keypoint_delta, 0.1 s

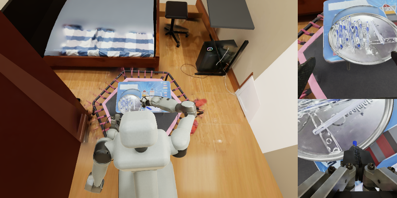R -86 1491 735, -46 84 29, 56 2 83, 4. L -280 1392 584, 5 57 82, 100 1 -7, 100. Camera 1535, 0 88 47, 100 0 0

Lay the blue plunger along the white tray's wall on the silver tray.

R464494514516504516516504505
